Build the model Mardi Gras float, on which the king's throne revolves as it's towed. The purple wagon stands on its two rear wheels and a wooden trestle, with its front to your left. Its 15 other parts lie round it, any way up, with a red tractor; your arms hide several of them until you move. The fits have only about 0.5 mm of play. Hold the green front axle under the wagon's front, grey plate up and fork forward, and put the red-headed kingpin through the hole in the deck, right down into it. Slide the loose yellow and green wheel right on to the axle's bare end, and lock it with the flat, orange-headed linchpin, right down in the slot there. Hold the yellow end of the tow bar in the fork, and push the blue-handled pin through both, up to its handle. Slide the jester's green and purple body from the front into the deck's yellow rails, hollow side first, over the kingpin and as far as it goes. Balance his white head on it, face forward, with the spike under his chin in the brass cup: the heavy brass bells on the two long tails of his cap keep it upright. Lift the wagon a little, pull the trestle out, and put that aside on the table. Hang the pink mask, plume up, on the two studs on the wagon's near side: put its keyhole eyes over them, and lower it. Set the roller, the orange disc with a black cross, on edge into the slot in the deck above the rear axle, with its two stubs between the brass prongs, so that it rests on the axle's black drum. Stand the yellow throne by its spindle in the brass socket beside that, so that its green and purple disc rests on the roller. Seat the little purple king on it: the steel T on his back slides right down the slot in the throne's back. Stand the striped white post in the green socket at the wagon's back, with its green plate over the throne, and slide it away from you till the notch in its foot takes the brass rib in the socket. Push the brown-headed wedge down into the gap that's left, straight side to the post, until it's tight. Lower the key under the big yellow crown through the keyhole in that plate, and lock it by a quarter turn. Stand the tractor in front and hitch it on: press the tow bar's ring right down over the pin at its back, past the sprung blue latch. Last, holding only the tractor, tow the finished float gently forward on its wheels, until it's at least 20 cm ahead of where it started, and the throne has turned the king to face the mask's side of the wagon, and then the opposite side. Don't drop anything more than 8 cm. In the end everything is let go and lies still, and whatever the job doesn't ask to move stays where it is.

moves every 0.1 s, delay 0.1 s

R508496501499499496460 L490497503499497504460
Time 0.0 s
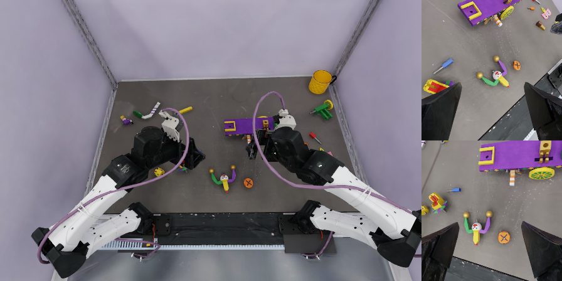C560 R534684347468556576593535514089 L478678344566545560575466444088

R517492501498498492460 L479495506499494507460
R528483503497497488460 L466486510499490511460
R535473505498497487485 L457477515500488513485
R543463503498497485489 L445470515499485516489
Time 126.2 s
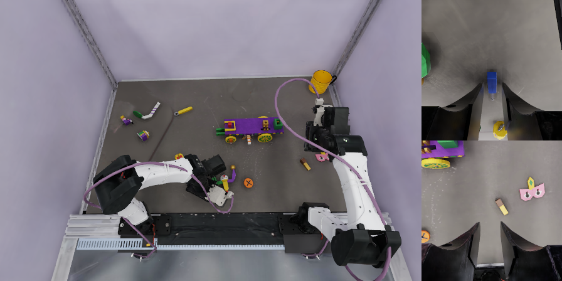C560 R583694354503580560600500496028 L477735326509599495449500414024

L497494499499499501500
L496490499
L495483499498499501500
L497477500
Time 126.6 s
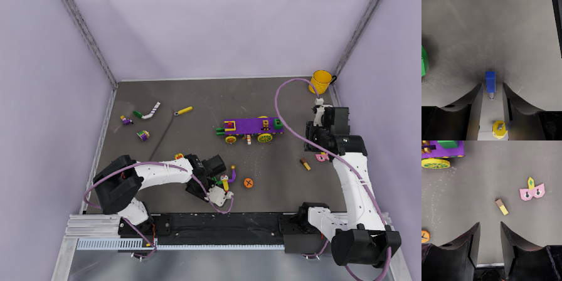C560 R583694354503580560600500496028 L476735326508599494449499414025

L503470506498499498500
L508466512497498496500
L514464524495494492500
L518463533493491489500
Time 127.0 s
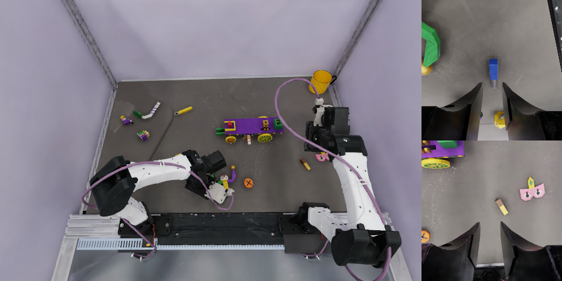C560 R583694354503580560600500496028 L478728328510599495450500413025

L522463547492487486500
L524464555490485485500
L523467563489483483500
L521469566490482481500
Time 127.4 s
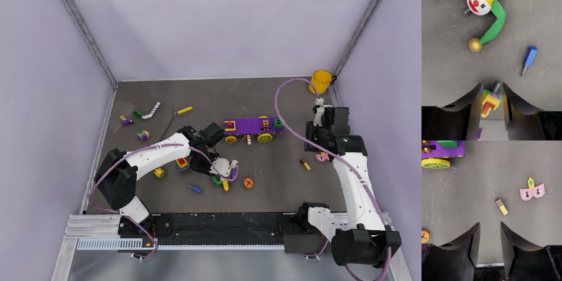C560 R583694354503580560600500496028 L484717345524597495464504407025

L517473568491482479500
L514475570492482478500
L509479574493482477500
L505482577495481475500
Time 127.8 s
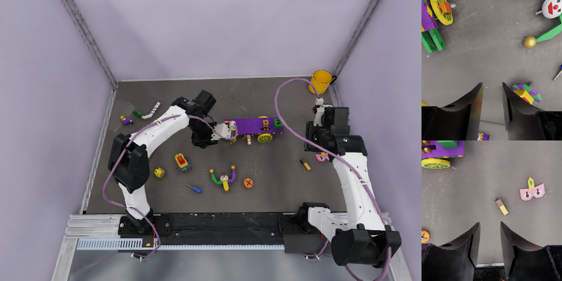C560 R583694354503580560600500496028 L487709369541591497484504401025

L497488578497481474500
L492492579499481473500
L484496580502482472500
L478499581505483471500
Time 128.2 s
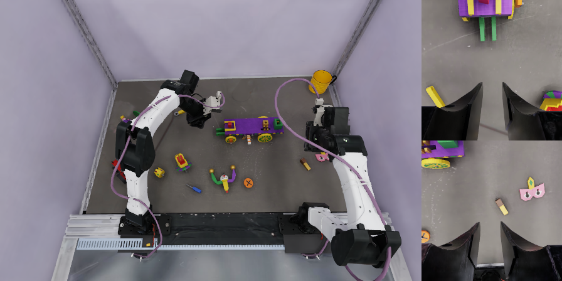C560 R583694354503580560600500496028 L484708390555583504502504400025

L468504575508484472500
L461507572510485473500
L453511561512486475500
L447519549511487477500
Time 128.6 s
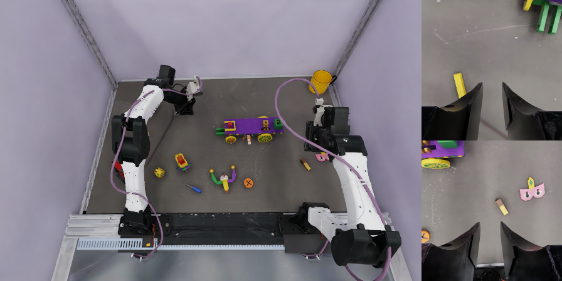C560 R583694354503580560600500496028 L469713414570568523525506403025

L448525532508489480500
L452523524507491483500
L464518515506494486500
L474514510505495489500
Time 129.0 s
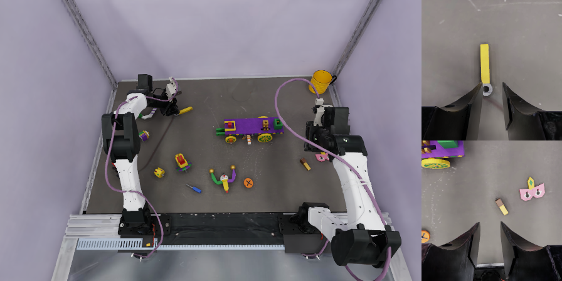C560 R583694354503580560600500496028 L451724422574557536540506409025

L492510506503498491500
L505509504500500493500
L510504504500501494500
L507501503500501494500
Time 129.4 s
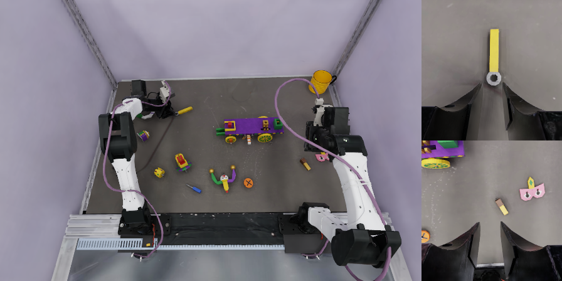C560 R583694354503580560600500496028 L446728423574554540544505411025

L507498502501502495500
L507497502501502495500
L507498501500502495500
L507498501500502495500
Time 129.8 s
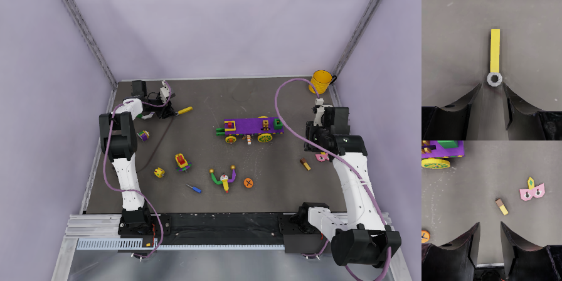C560 R583694354503580560600500496028 L446729424574553540545505411025

L506498501500502495500
L504498501501501497500
L502497502
L501496502
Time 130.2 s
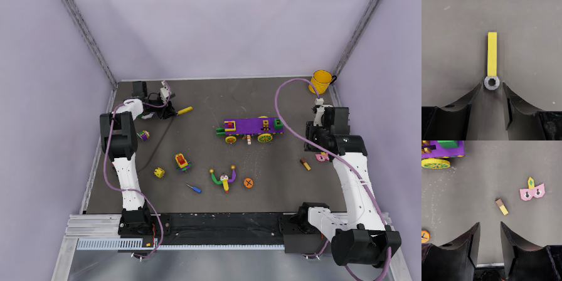C560 R583694354503580560600500496028 L448729424577551539544503410025

L500498501
hold
hold
hold
L504499502499500500514
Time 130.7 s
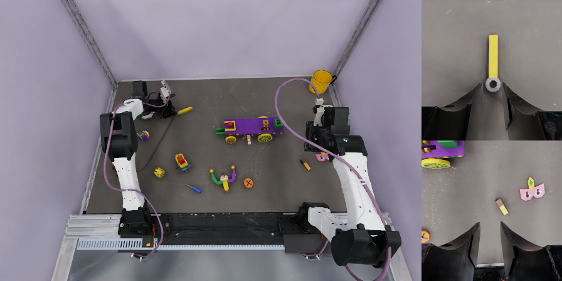C560 R583694354503580560600500496028 L448728424577550539544503410025

L508499505499500499514
L511500507499500499511
L513502511
L512504512
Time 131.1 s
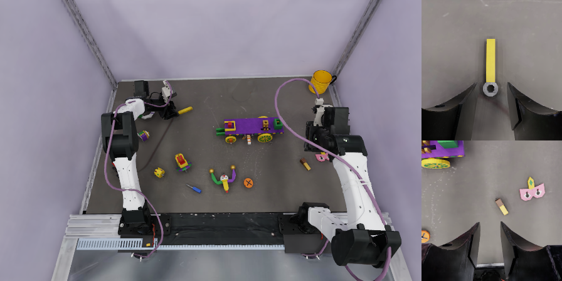C560 R583694354503580560600500496028 L451729424578549538543502410039

L510506513
L509507512
L508507513
L508506512
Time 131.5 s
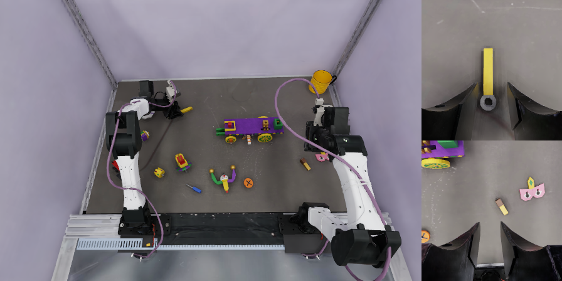C560 R583694354503580560600500496028 L455731426579549537542500409039

L506506511501499502500
L502504510501499503500
L498503509501498503500
L495502507501498503500
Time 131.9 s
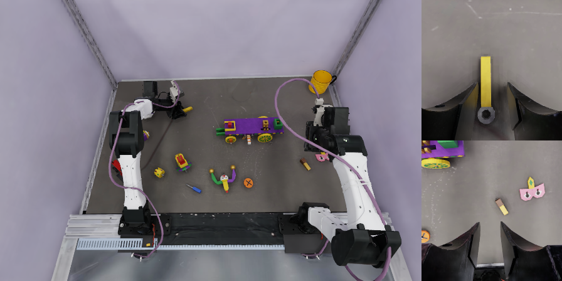C560 R583694354503580560600500496028 L459732427580548536541500409039

L495502506501498503500
L495502506501498503500
L495503506501498503500
L495502506501498503500
L496502505
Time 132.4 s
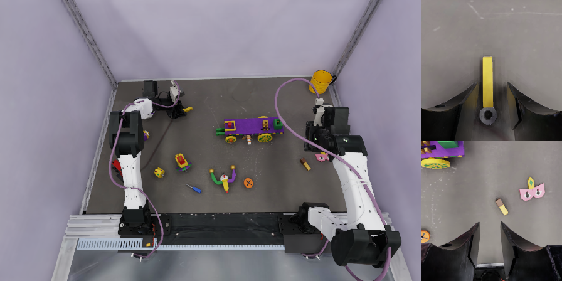C560 R583694354503580560600500496028 L458732428579549536541501409039

L497502503
L498501501
hold
hold
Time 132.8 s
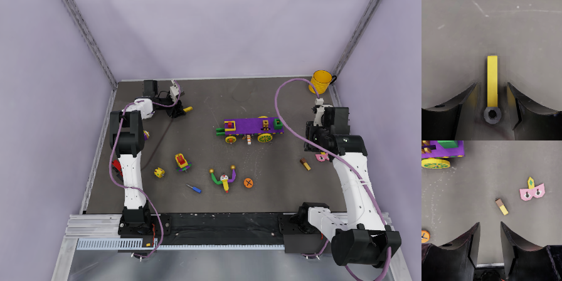C560 R583694354503580560600500496028 L457733429578550538543502410039

hold
L500500499500500499461
L500500499500500499461
L500500499500500500473
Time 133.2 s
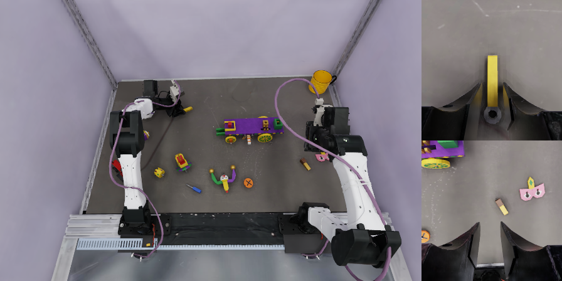C560 R583694354503580560600500496028 L457733429578550538543502410020

L500500499500500500487
L500501498499500500487
L500501498499500500487
L500498497
L500494497
L502491495500501500490
L505487493502502500490
L511485487504505500490
L517483481507507501490
L526480473510511501490
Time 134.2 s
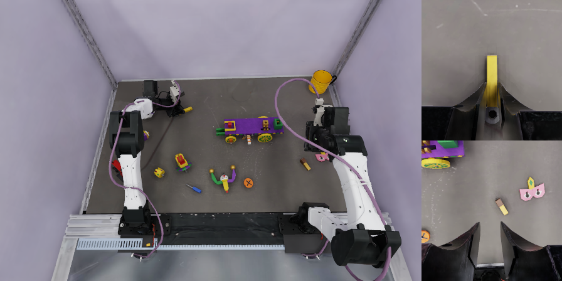C560 R583694354503580560600500496028 L458733427578550537542502409013

L534477469513513501490
L542471462517517501490
L548465458520519500490
L551459454523520499490
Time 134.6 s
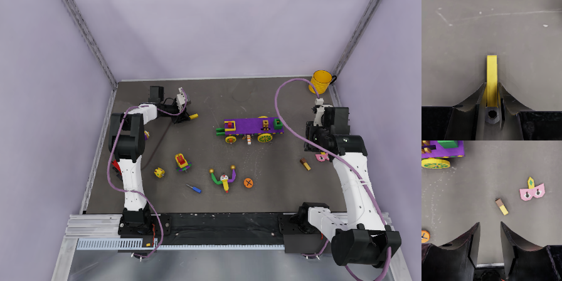C560 R583694354503580560600500496028 L467732415581551530531507405014

L553456453524521498490
L548459458522519497490
L543463464519517496490
L532473475515513496490
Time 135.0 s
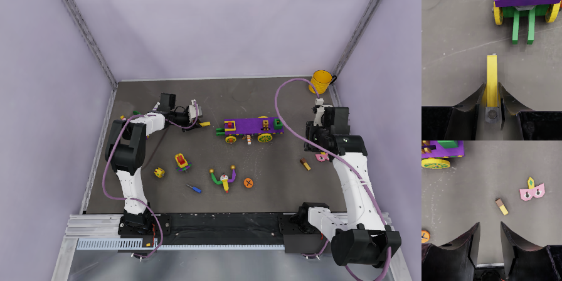C560 R583694354503580560600500496028 L482724400585547523514522403014

L524483481512510496490
L515493487508506497490
L510500490505504497490
L507496494504503497490
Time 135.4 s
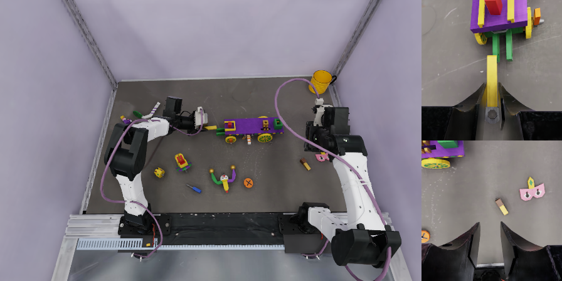C560 R583694354503580560600500496028 L487723395587545519507528404014

L506492497504503497490
L505491498504503497490
L505492497503503498490
L505492497503503498490
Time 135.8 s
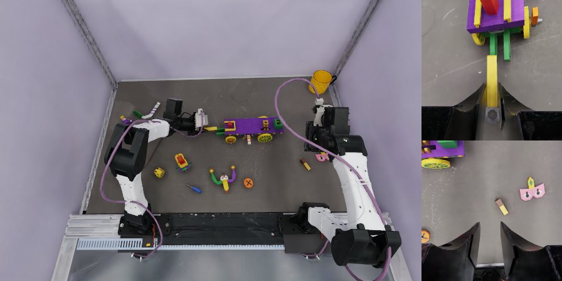C560 R583694354503580560600500496028 L488724394587544519506529405014

L505492497503503498490
L505492497503503498490
L504493497502502498490
L503494497
L501494499
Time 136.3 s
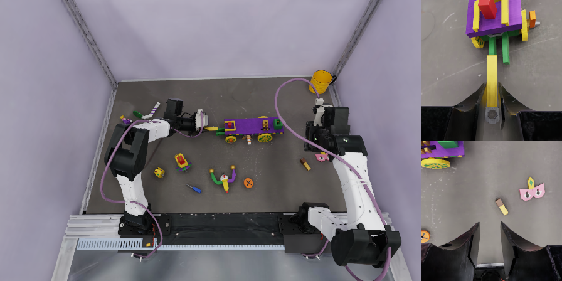C560 R583694354503580560600500496028 L489723393588543518505531405014

L500496500
L500498501
hold
hold
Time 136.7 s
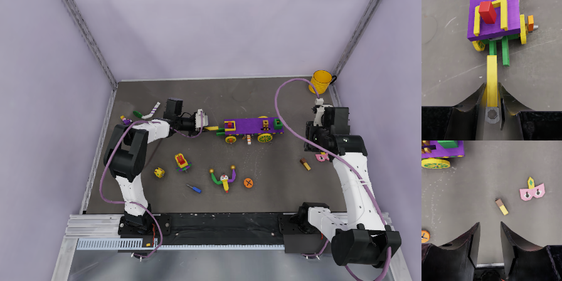C560 R583694354503580560600500496028 L489721393589542518504532405014

hold
L500502500500498500490
L501503500501496500490
L501505499501496501490
L501506499501496501490
L500506502501497502490
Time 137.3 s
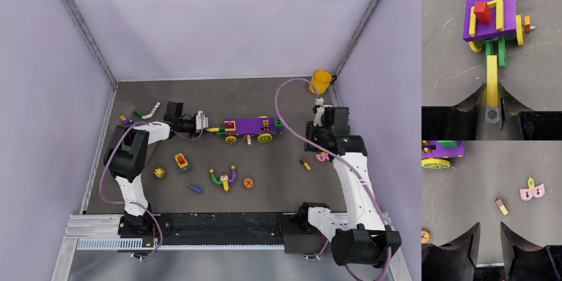C560 R583694354503580560600500496028 L490722392589541518505532405014

L498507503500497502490
L497506504499497502490
L497506504499497502490
L497507503499497502490
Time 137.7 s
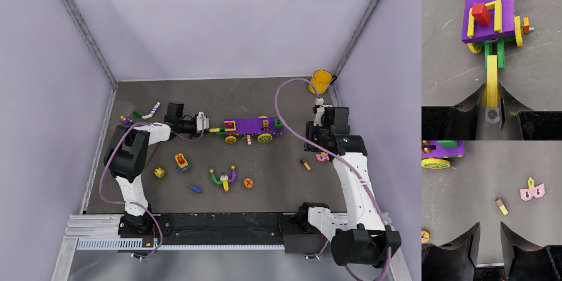C560 R583694354503580560600500496028 L491723392589541519505533406014

L497507503499497502490
L497507503499497502490
L497507503499497502490
L497507502499497502490
L497507501499497502490
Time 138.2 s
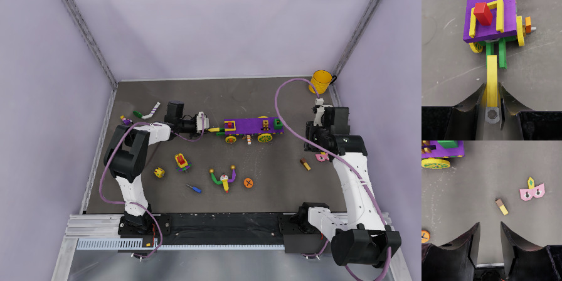C560 R583694354503580560600500496028 L490723392589541520506533406014

L498506500
L499504500
hold
hold
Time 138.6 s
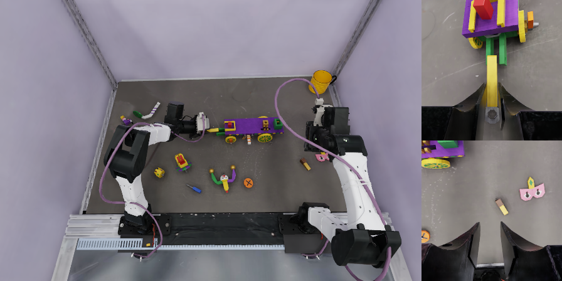C560 R583694354503580560600500496028 L490724392588543522508533406014

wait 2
L500502499499499500490
L500502498499498500490
L500502496499497500490
L499502495499496500490
L500500496498495500490
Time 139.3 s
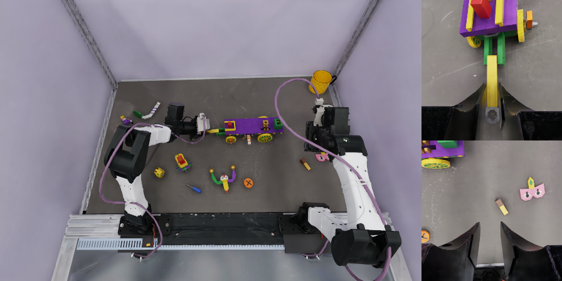C560 R583694354503580560600500496028 L490725392588543523509532406014

L499501495496494500490
L498502495494495501490
L497502495492496501490
L497503495491497501490
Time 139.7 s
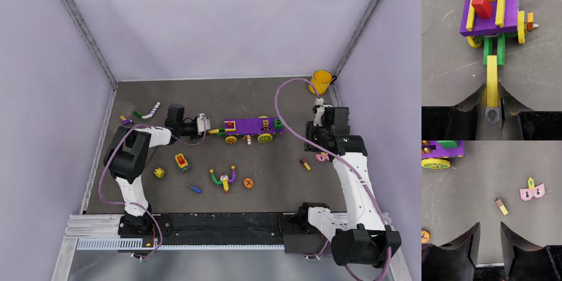C560 R583694354503580560600500496028 L490725391587542525512531406014

L497503495490498501490
L497503496489498501490
L497503496488498501490
L497504496488499501490
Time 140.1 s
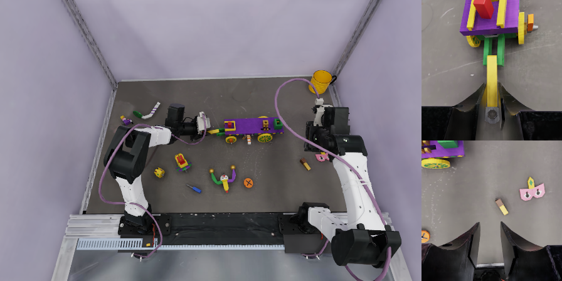C560 R583694354503580560600500496028 L490725391587543525514526405014

L497504496488499500490
L497505497488499500490
L497505496488499500490
L497505496488500499490
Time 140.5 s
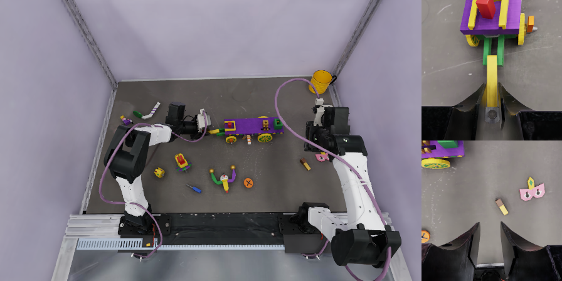C560 R583694354503580560600500496028 L490725391587544523515520403014

L497506496488500499490
L497506496487500499490
L498507496487500499490
L497507496487500499490
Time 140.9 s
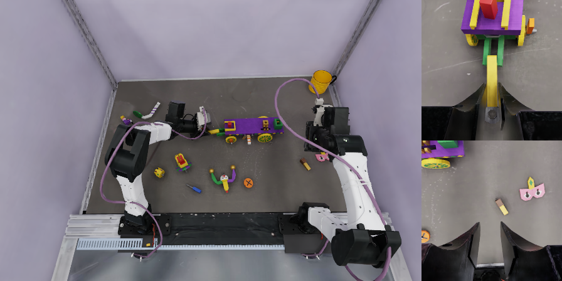C560 R583694354503580560600500496028 L490725391587545521516514402014

L497508496487500499490
L498509497488500499490
L499510499489500500490
L501511498491501500490
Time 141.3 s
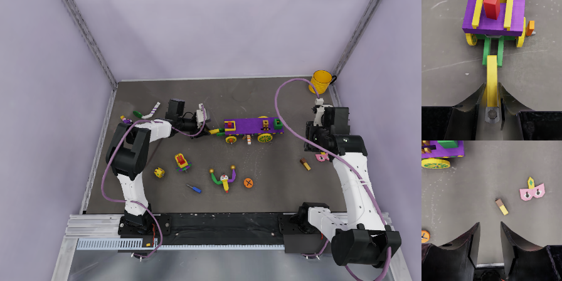C560 R583694354503580560600500496028 L490725391588544518516508402014

L503512497492501501490
L502512497493500501490
L500511496494499502490
L500511496494499502490
